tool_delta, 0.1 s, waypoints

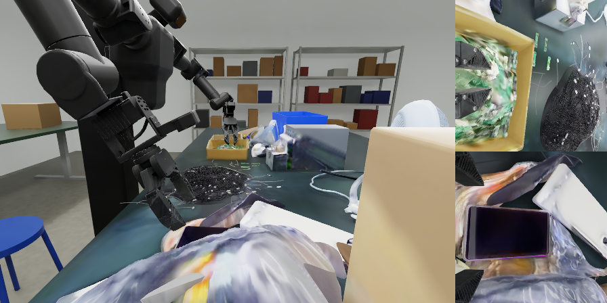R -77 253 426, 50 87 -1, -2 0 -100, 108. L 22 250 1224, 5 69 -73, -100 -1 -8, 28. Camera 323, 0 24 97, 100 0 0

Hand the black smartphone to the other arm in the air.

R494502519501500499500 L518498484500493502502
